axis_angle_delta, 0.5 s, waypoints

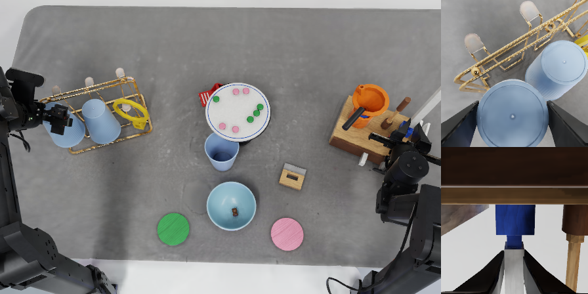R 411 -437 108, 90 -40 -16, 41 91 0, 16. L 386 413 195, 48 -9 -87, -23 -97 -2, 60. Camera -2 2 976, 37 3 -93, 2 -100 -2

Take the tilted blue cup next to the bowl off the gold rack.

right position: 0.0 0.0 0.0; gripper: 0.0
left position: -0.3 -0.3 3.6; rotation: -0.91 0.15 -0.38 1.2; gripper: 1.9
